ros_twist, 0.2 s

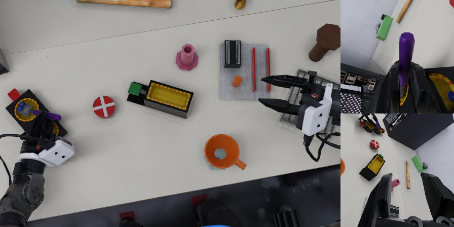R 287 -183 224, 45 86 -24, 68 -15 72, 33. L 371 252 58, 94 -30 -19, -31 -46 -83, 13. Camera 77 36 958, 26 -5 -96, -20 -98 0

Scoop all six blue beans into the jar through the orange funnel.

right_twist: {linear: {x: 0.000, y: 0.000, z: 0.000}, angular: {x: 0.00, y: 0.00, z: 0.00}}
right_gripper: {position: 0.034}
left_twist: {linear: {x: -0.005, y: -0.007, z: -0.009}, angular: {x: 0.26, y: -0.17, z: 0.00}}
left_gripper: {position: 0.000}
